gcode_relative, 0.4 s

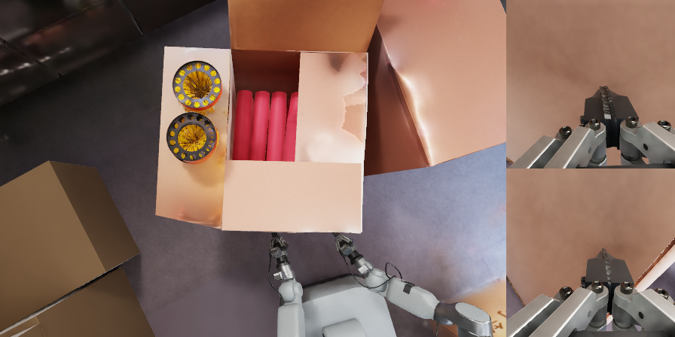R 456 -58 408, 86 34 -37, 46 -83 32, 0. L 528 214 415, 93 0 -37, 16 -90 41, 0. Camera 723 268 1794, 8 -2 -100, -24 -97 0

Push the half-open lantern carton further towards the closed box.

T1 G91 G1 X10.7 Y-5.4 Z5.7 A-0.2 B0.2 C-1.0 S0.0
T2 G91 G1 X12.2 Y-7.8 Z11.3 A0.3 B-0.1 C-0.9 S0.0
